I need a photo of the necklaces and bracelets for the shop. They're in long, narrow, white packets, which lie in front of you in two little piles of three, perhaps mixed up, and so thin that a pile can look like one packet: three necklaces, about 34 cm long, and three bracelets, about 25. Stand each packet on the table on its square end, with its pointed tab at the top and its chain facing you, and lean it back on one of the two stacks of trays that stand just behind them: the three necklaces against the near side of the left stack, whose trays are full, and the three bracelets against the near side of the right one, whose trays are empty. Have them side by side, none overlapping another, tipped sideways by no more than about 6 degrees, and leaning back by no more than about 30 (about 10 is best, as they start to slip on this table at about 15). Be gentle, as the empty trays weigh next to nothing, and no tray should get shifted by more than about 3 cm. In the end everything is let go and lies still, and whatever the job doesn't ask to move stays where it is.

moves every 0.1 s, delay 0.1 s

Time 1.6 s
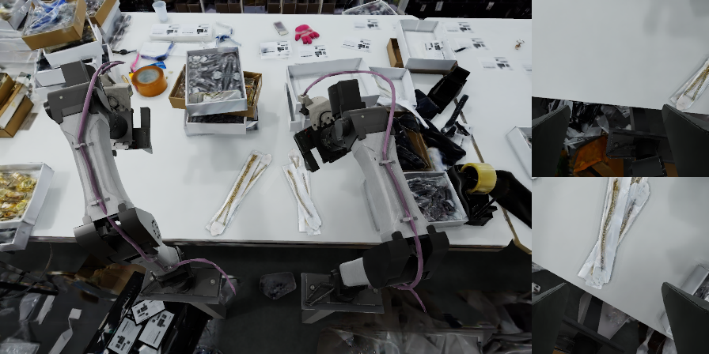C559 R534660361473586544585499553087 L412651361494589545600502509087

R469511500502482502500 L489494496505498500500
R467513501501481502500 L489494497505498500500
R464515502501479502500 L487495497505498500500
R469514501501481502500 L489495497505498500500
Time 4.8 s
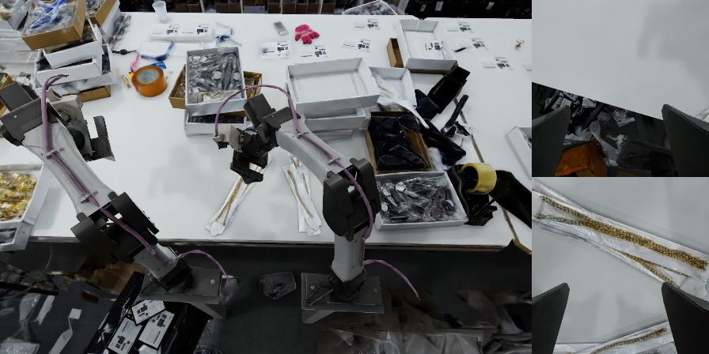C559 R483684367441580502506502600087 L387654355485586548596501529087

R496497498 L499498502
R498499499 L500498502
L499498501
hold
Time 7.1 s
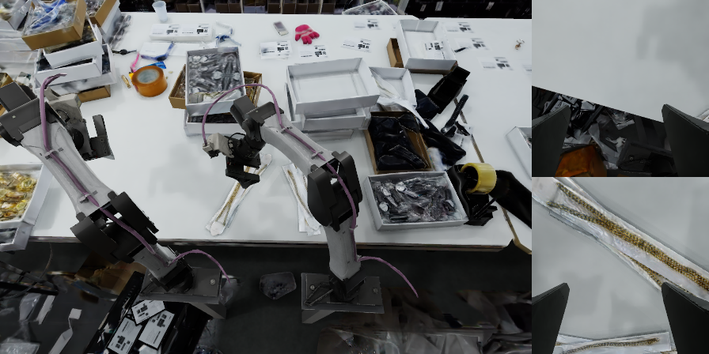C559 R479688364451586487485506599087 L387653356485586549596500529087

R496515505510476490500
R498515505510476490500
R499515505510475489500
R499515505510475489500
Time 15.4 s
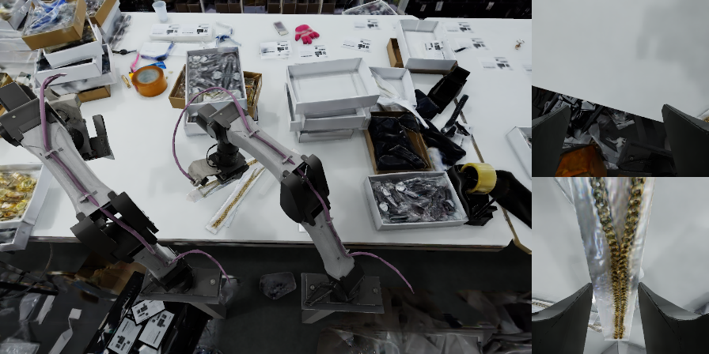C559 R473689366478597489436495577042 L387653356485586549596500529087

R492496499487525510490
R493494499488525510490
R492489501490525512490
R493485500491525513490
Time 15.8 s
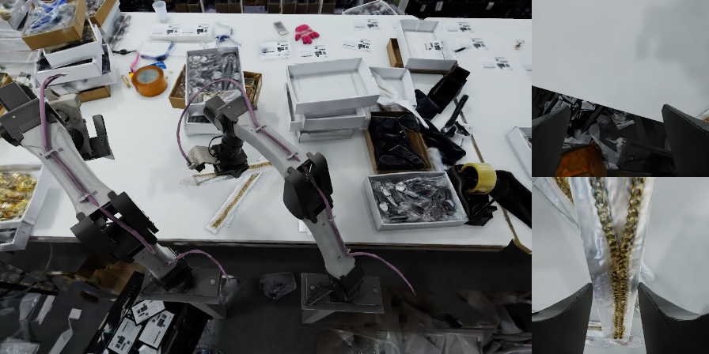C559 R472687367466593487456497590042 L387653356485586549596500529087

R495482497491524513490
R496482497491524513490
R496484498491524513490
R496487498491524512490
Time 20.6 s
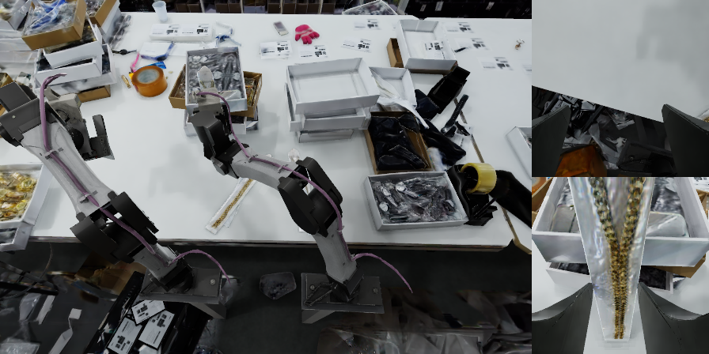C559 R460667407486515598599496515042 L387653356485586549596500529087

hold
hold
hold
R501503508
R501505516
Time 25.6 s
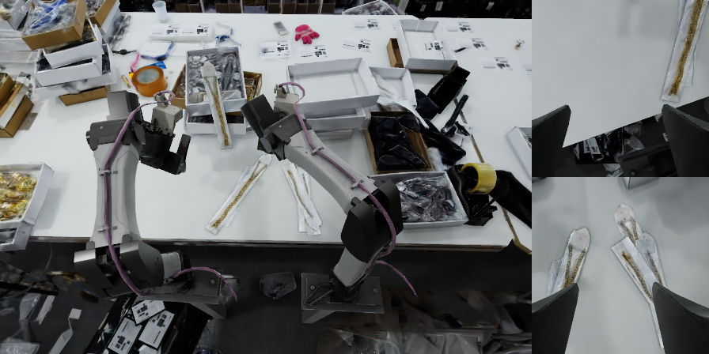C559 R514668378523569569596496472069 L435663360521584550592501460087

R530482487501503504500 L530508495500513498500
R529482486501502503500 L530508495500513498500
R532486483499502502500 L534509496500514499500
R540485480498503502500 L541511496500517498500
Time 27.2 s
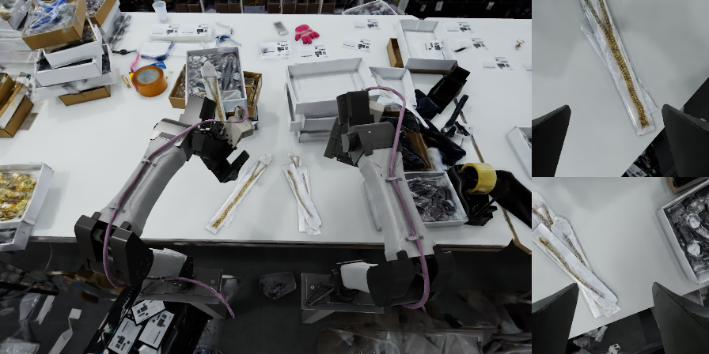C559 R557660360527579555591499458069 L474671362547582534556502417087

R524487485 L529511495498514499500
R523486486502497501500 L530508496499514498500
R527485485501497501500 L534504499500516497500
R535484481500499501500 L541506499500519497500
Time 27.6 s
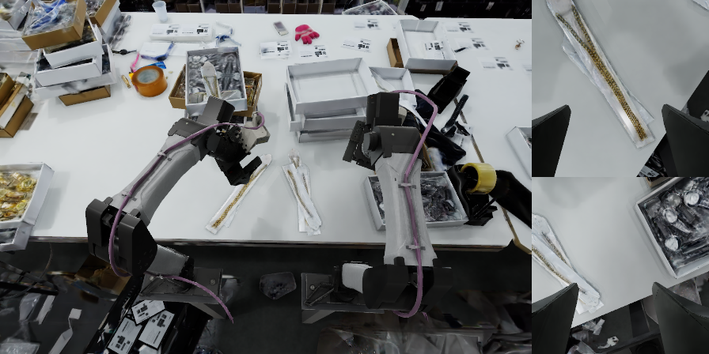C559 R568659356527581551589499455069 L483675362550582526544501410087

R522482488502497500500 L531503499500514498500
R522479491504496499500 L532502498501515497500
R526478489504497500500 L536501500501516497500
R535478485503498499500 L543503499501519497500
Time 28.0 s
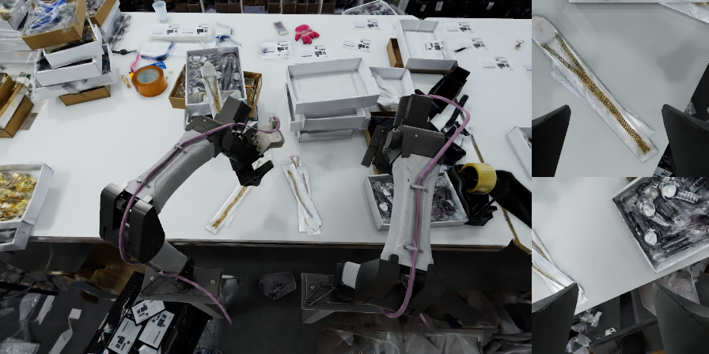C559 R578658350526584548588500453069 L492678362554582518531500405087

R523481492503497499500 L532503498500514497500
R523484493502496499500 L531502498500515497500
R527485491501496500500 L535501499501516497500
R534483489501498499500 L540504498500518497500
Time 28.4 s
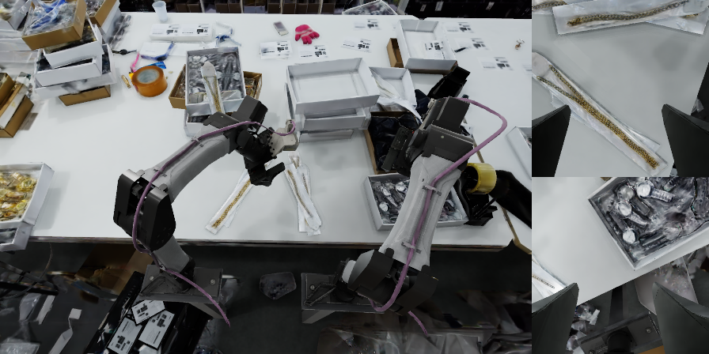C559 R588656346526585546587500451069 L502680364557582510518500402087

R524484493502496499500 L531505495499515497500
R519485495502495498500 L526504495499513497500
R517485496502496498500 L524501495500512497500
R517485496503497498500 L525501494499512498500
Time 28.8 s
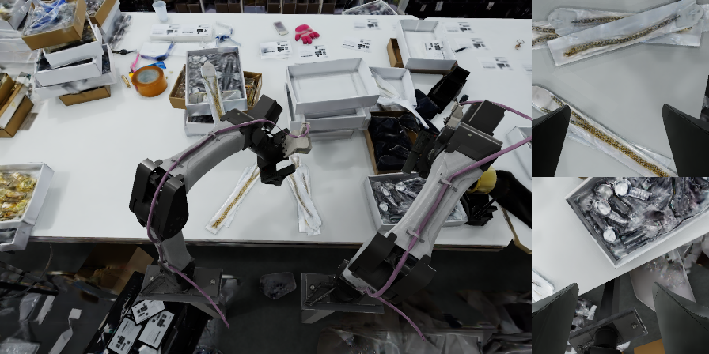C559 R597654342525586544587500450069 L510682365558581504505501400087

R515486496503498498500 L522502493499511498500
R512487497502498498500 L519502494498510498500
R510487499502498498500 L516502494498508498500
R509488499502498498500 L515501494499507498500
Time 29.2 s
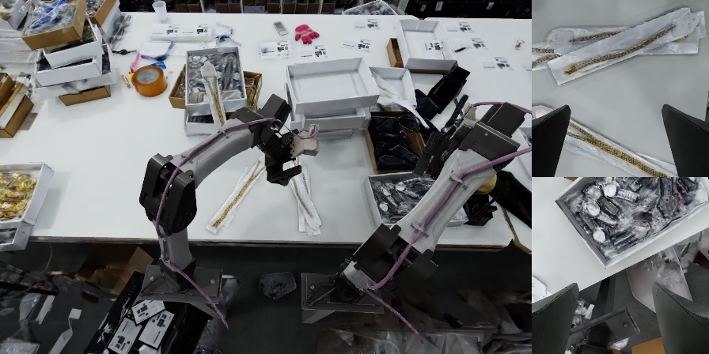C559 R603653340525586544587500450069 L515683365559581499497501400087

R508488498503498498500 L514501493498507499500
R508488498503498498500 L514501493498507499500
R508487498503499498500 L514502493498507499500
R505488500502499498500 L511502493498506499500
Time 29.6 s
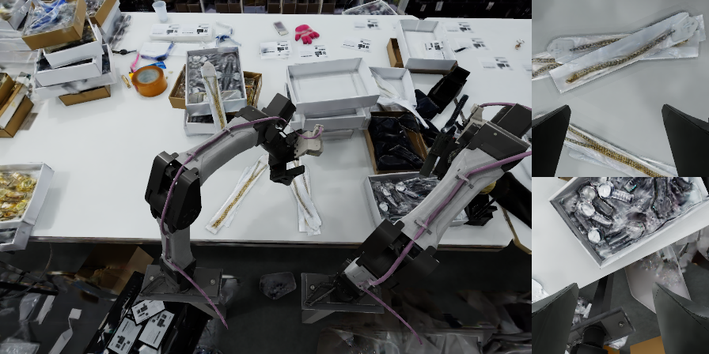C559 R605653339524587544587501450069 L518683365559581497493501400087

R503489501502499498500 L509501493498505499500
R501489501503499498500 L507500493498504498500
R501489501503499498500 L507500493498504498500
R501489501503499498500 L507500493498504499500
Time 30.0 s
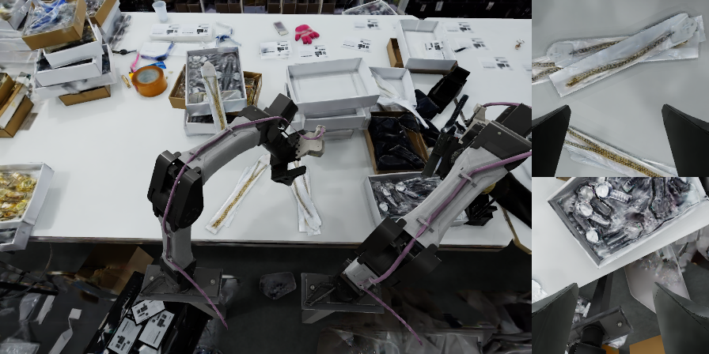C559 R606653339524587543587501450069 L519683365559581496492501400087

R501490501503499498500 L507501493498503499500
R500492501 L506501494499503499500
R500495500 L503500496
R500496500 L501501498
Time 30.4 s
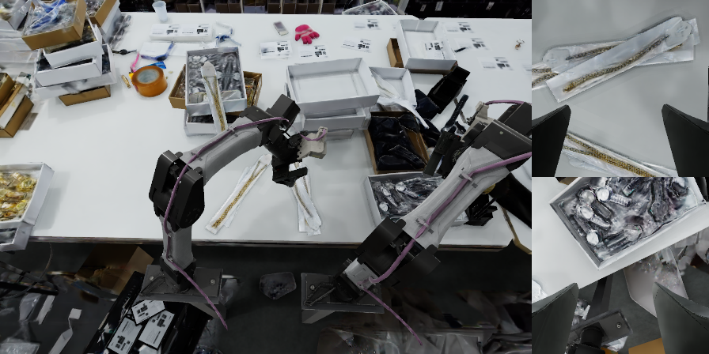C559 R606651339524586545587501451069 L520683364560580494489500401087

R499497500
hold
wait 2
L503507497500506504500
L506512495501513508500
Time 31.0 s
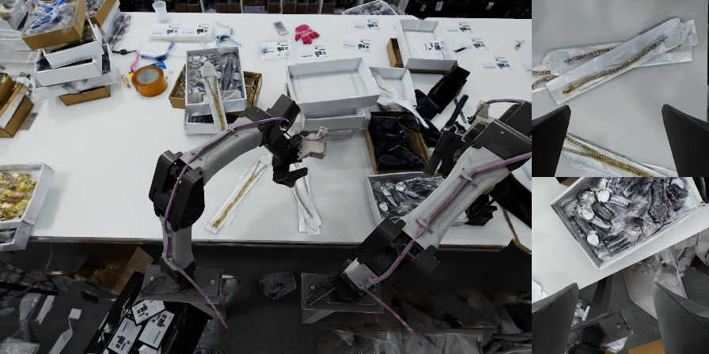C559 R607650339525585546587501451069 L521683363560580492488500401087

L508515496503518511500
L509515499507520511500
L507513503510521510500
L506512504510521510500
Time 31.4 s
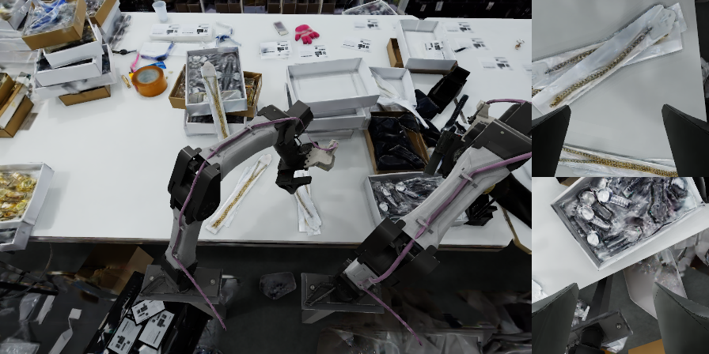C559 R607650339525585546587501451069 L524689359547586481470495405087

L504512504511522510500
L504513504511522510500
L503513504512522510500
L503512505512522510500
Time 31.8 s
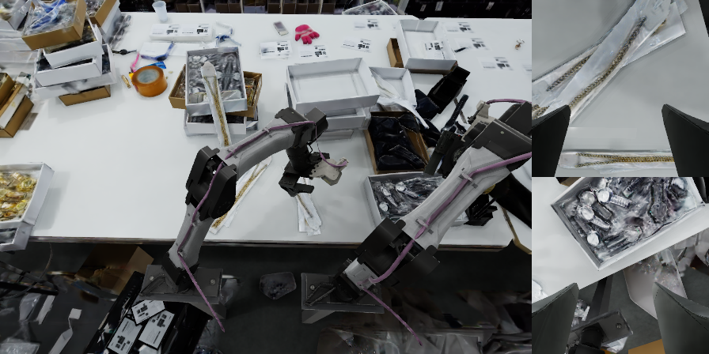C559 R607650339525585546587501451069 L526693358533591477449497414087

L501512506513522510500
L501511506513522510500
L500511506513522509500
L500511506514522509500
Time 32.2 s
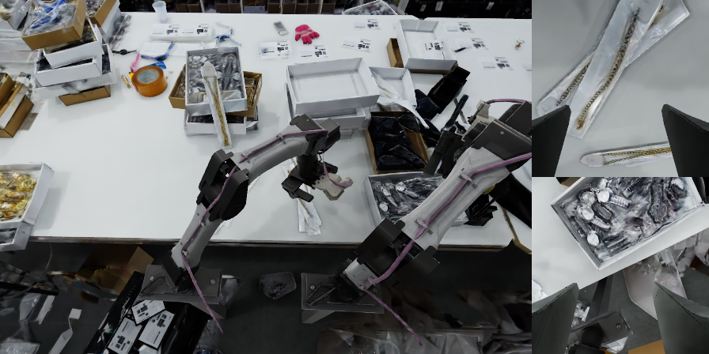C559 R606650339525585546587501451069 L529697357520596480431499428087

L499511506514521509500
L498511506514521509500
L496514505514521510500
L494517505514522510500
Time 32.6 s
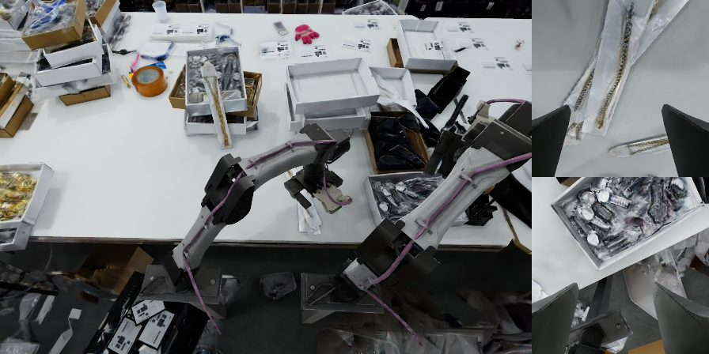C559 R606650339525585546587501451069 L531700356510599488416502445087

L494522504513520509500
L495524504512517508500
L494523504509511506500
L493520504506506504500
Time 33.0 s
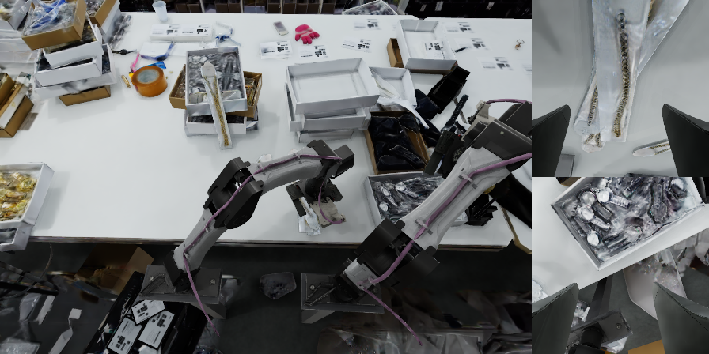C559 R606650339525585546587501451069 L532708356503600497407501463087

L492518503504502504500
L492515502503501503500
L493514502503500503500
L492514501502500504500
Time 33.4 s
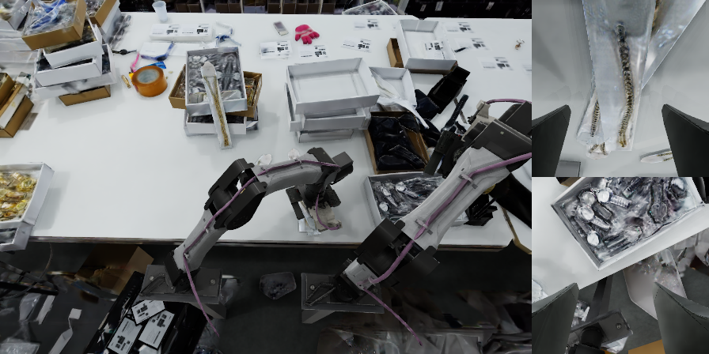C559 R606650339525585546587501451069 L532713356502600500406502467087

L492513501502500504500
L492515501502500504500
L492517500501500504500
L492517500501500504500
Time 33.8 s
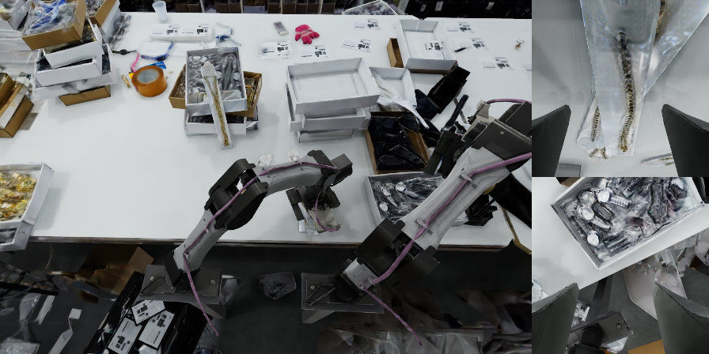C559 R606650339525585546587501451069 L533715356503600501406503467087

L492513500501500504500
L491510500501500504500
L492508500501500503500
L492507500501500503500
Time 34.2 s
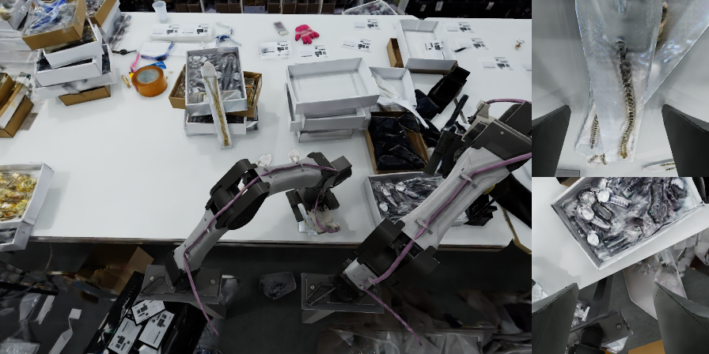C559 R606650339525585546587501451069 L532717356502600501406502467087

L492506500501500503500
L492506500501499503500
L493505500501499503500
L493505500
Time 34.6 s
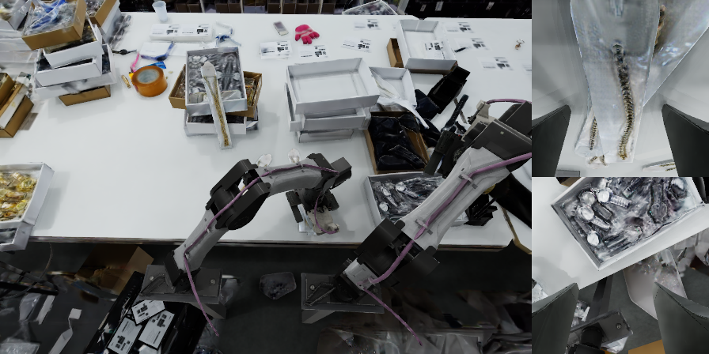C559 R606650339525585546587501451069 L532718356502600501405502468087

L493504501
L494504500
L495504499
L495504498
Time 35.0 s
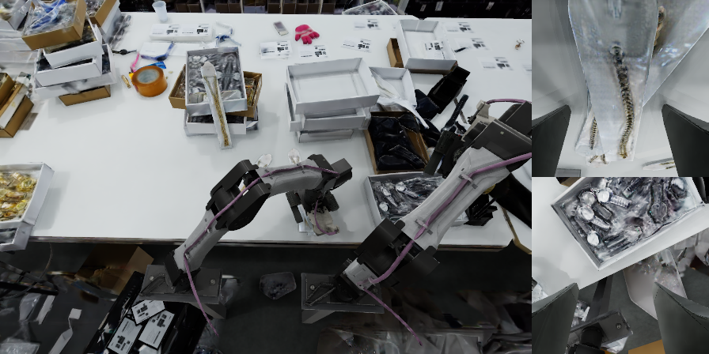C559 R606650339525585546587501451069 L532718356501600502405501468087

L495495498
L495486498
L497486499
L501487501
L503491503501499498477
L503494503501499498477
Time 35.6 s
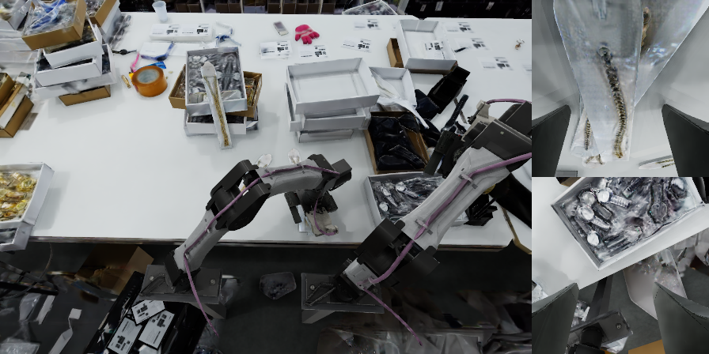C559 R606650339525585546587501451069 L531718355498600501405499468082

L503494503501499498488
L503494502
L502494502
L502494502
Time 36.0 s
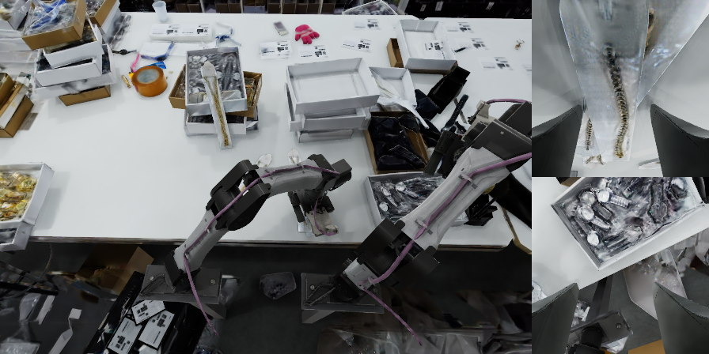C559 R606650339525585546587501451069 L531718355498600501405499468064

L502494502
L502494502
L502494502
L503494502
L503494502
L503494502
L503494502
L503494502
L503494502
L502495502
L501496501
L501497501
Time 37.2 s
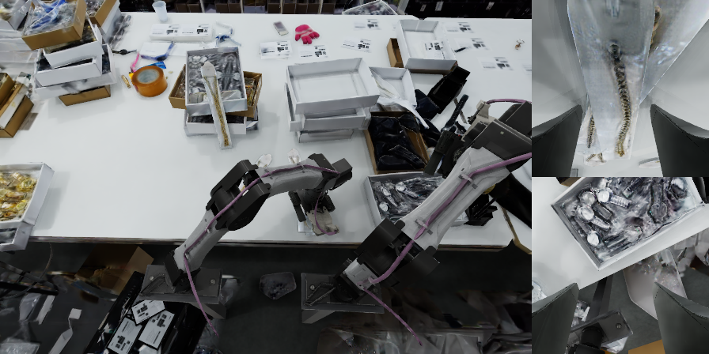C559 R606650339525585546587501451069 L531717356499600502405500468064

L501497501
L500497501
L500498500
hold
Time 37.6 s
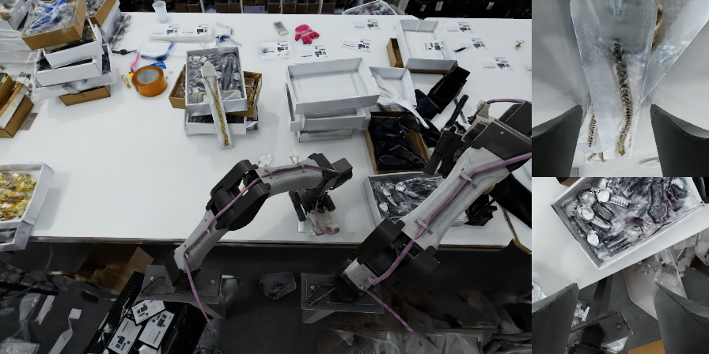C559 R606650339525585546587501451069 L531717356499600502405500468064

hold
hold
hold
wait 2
L499497500
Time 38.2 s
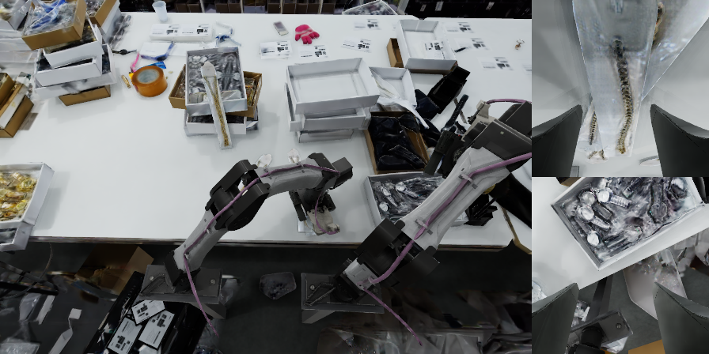C559 R606650339525585546587501451069 L532716356500600502405501468064

L499493500
L499494500
L501495501
L501501501
L501505501
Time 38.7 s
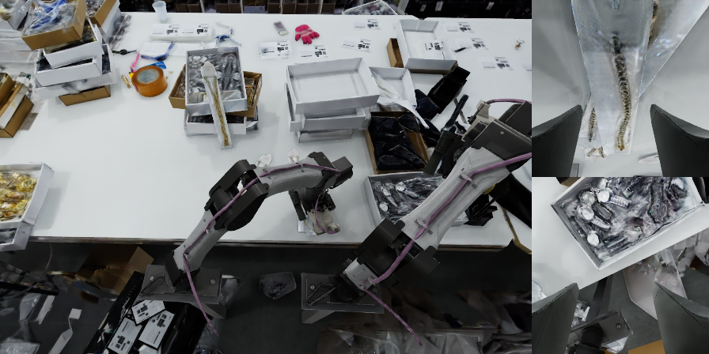C559 R606650339525585546587501451069 L531715356500600502405500468064

L500505501
L499505500
L499505500
L499505500
L499505500
L499505500
L499505500
L498505499
L498505499
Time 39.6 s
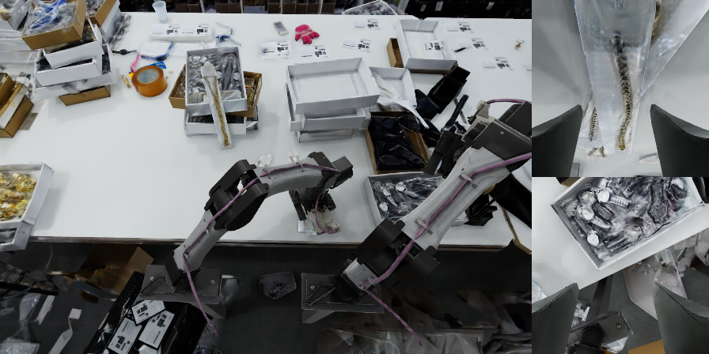C559 R606650339525585546587501451069 L532715356500600502405501468064

L498504499
L497505499
L497504499
L498504499
L499504499
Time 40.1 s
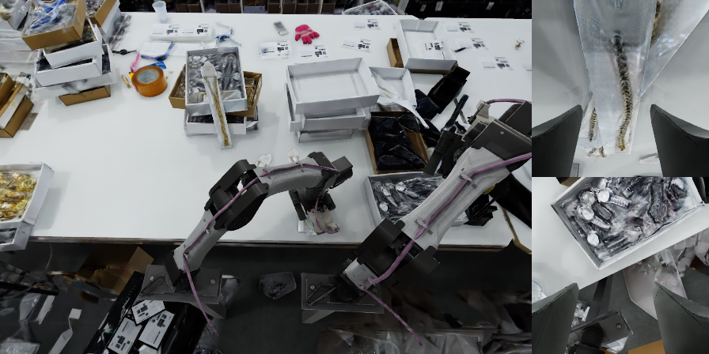C559 R606650339525585546587501451069 L531715356500600502405501467064

L499503499
L499503499
L499503499
L499503499
L499503499
L499503499
L499503499
L500502499
L500502499
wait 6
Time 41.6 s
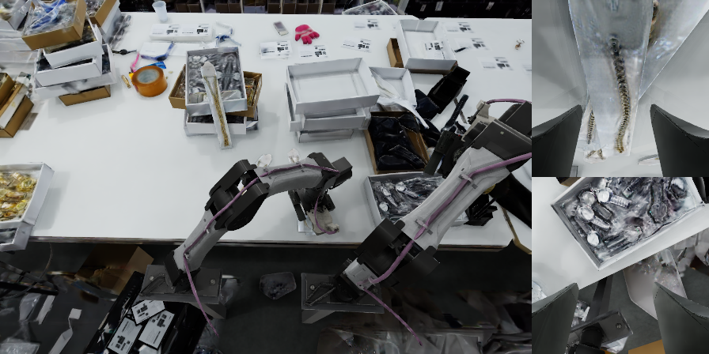C559 R606650339525585546587501451069 L531716356499600502405500467064

L501501500
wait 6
L500495500
L501491500
L501491500
L502492501
L503495502
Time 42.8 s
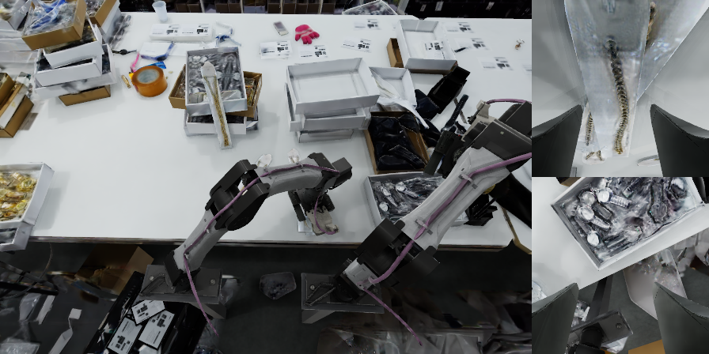C559 R606650339525585546587501451069 L531716356499600501405499467064

L503498502
L503498501
L502498501
L502498501
L502498501
L502498501
L502498501
L502498501
L502498501
L501498501
L501498501
L501498500
L501498500
L501498500
L501498500
L501498500
L501498500
L501498500
L501498500
L501498500
L501498500
L501498501
hold
L501498501
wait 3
L499500500500500500464
L499500500500500500464
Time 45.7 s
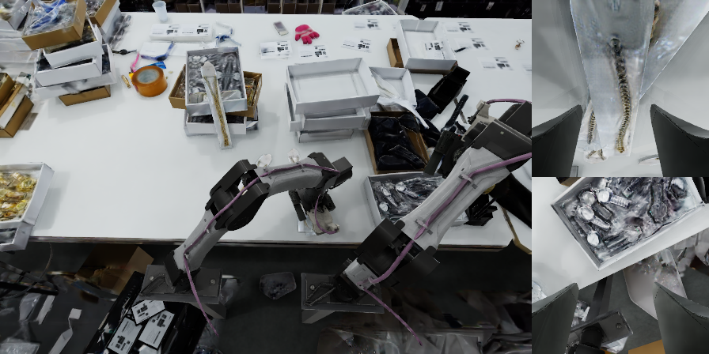C559 R606650339525585546587501451069 L531716356499600502405500467056

L499500499500500500480
L499500499500500500487
L499500500500500500487
L499500500500500500487
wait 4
L499480499
L499460499
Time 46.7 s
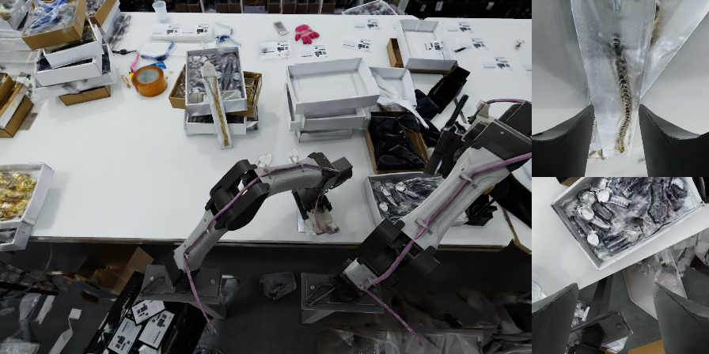C559 R606650339525585546587501451069 L531716356499600502405499467042

L503456500497493497490
L509461504496486492490
L506471503493479491490
L502478503491475492490
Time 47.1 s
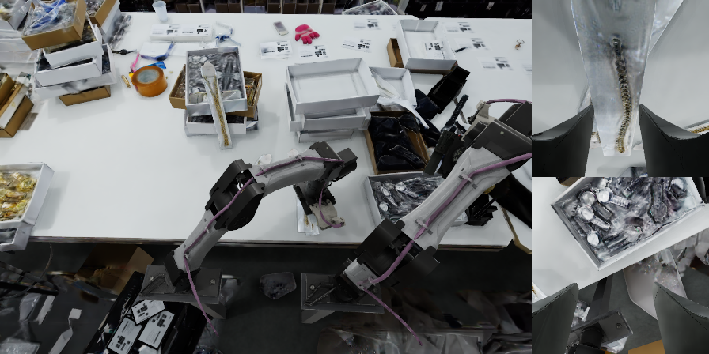C559 R606650339525585546587501451069 L531706355500600498407499462042

L501482502489473493490
L502485501489473493490
L503490500488473493490
L502493500488473493490
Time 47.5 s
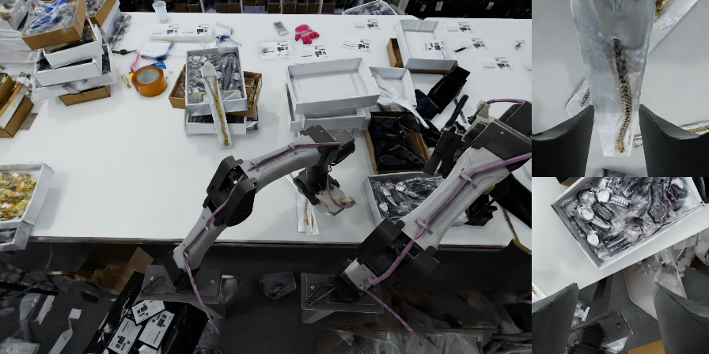C559 R606650339525585546587501451069 L532697357511599491419504441042

L501493500487473493490
L502492500488473492490
L503487501489473490490
L504484502491473489490
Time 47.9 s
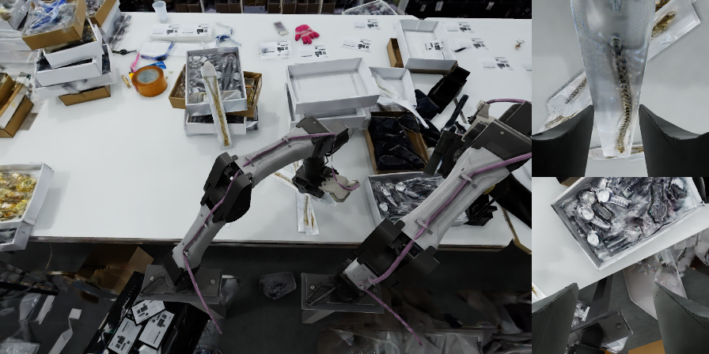C559 R606650339525585546587501451069 L532696357521596485437502423042

L501480500491473489490
L500479499491473489490
L499479499491473489490
L498481500491473489490
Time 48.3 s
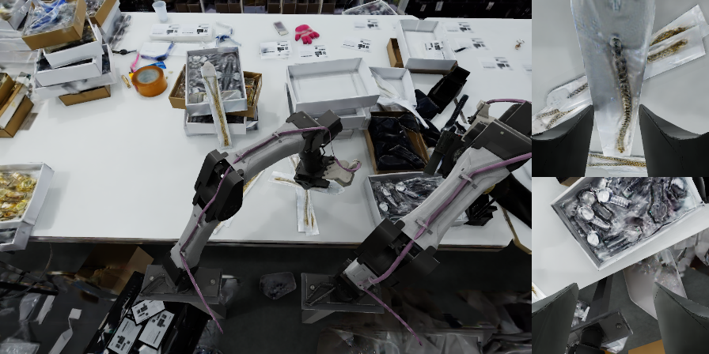C559 R606650339525585546587501451069 L534692360537592487459504409042

L498483500492473489490
L498483500492473489490
L497483500493473489490
L497484502494473489490
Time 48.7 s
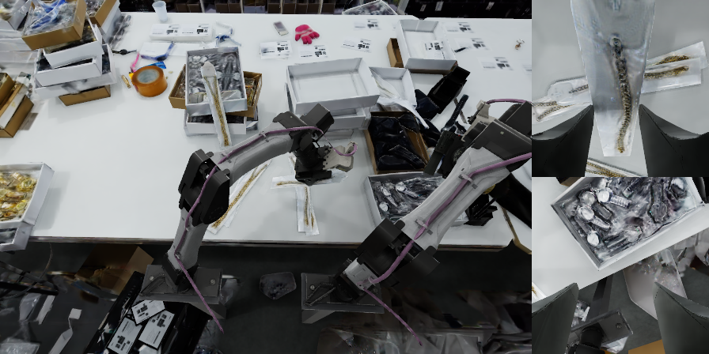C559 R606650339525585546587501451069 L535687361552585495483505402042

L497485503494473489490
L496486504495473489490
L495488506496472490490
L494489508497471490490
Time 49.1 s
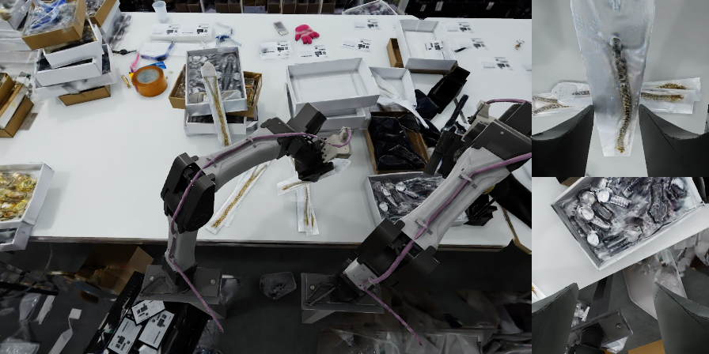C559 R606650339525585546587501451069 L537682363564576508507505400042

L494490510498471491490
L494491510498471491490
L496492510500471491490
L496492511501471491490
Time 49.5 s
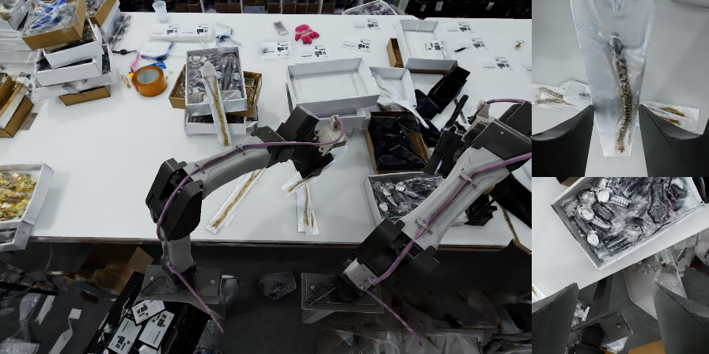C559 R606650339525585546587501451069 L537679367569567527533503406042

L496492511502472491490
L496492512503472491490
L495493513504471491490
L495493514505471492490
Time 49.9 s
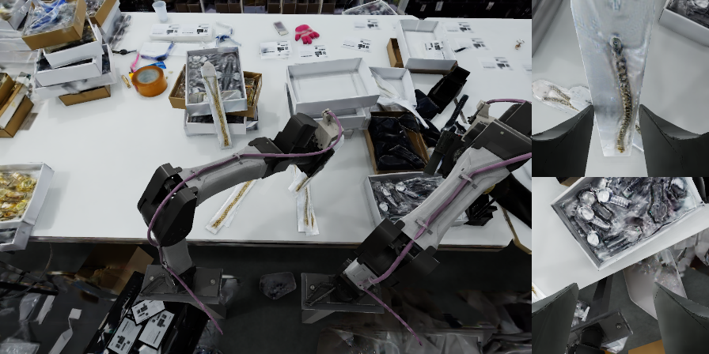C559 R606650339525585546587501451069 L538676370568557546555502417042

L495493515506470492490
L494493517507470492490
L493494519508470493490
L492496520508470494490
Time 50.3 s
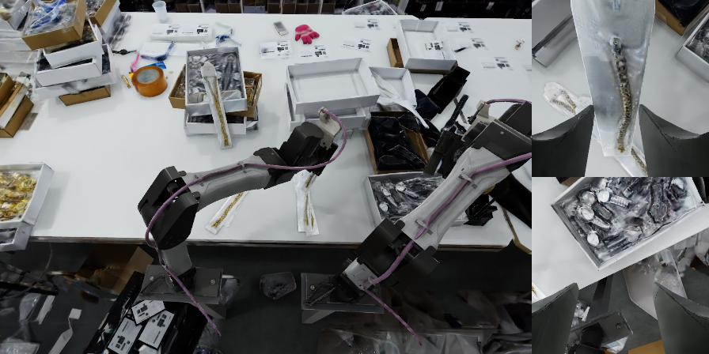C559 R606650339525585546587501451069 L539673373559546566574501433042

L492501521509469495490
L492508522509469497490
L493512523508469498490
L493510524509469498490
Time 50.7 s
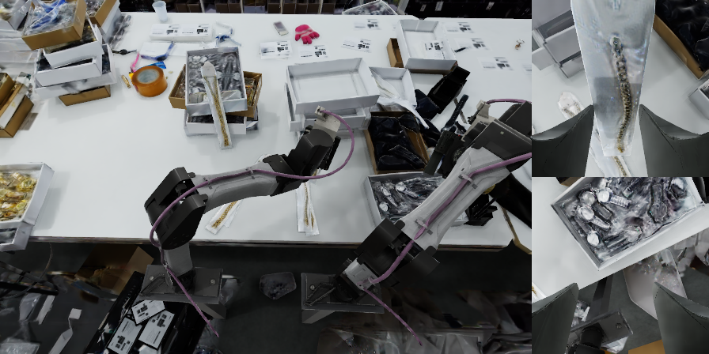C559 R606650339525585546587501451069 L540670378544533584588501453042

L495501527511469497490
L496494527513470496490
L495494529513470497490
L494498529513470499490
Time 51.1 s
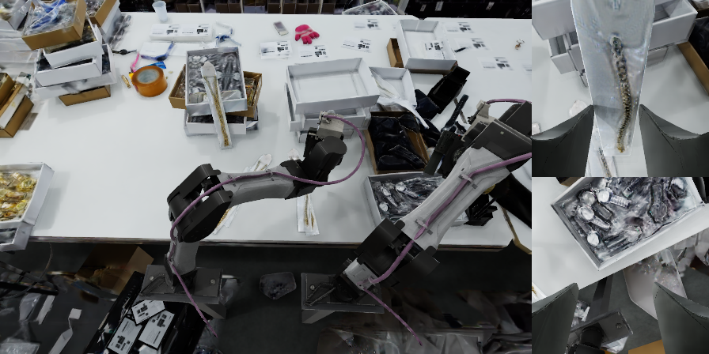C559 R606650339525585546587501451069 L541671385521522595597502478042

L493506528509476501490
L492512522505483503490
L493513519503488503490
L495509517503491502490
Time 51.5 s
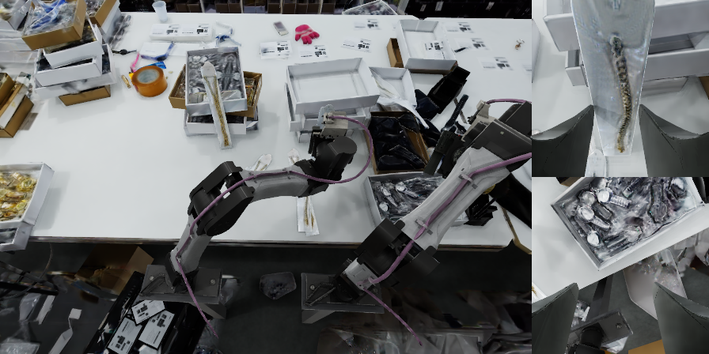C559 R606650339525585546587501451069 L541672392504513599600501496042

L494509517502493502490
L494509516501493503490
L495509515501494503490
L496509514501494502490
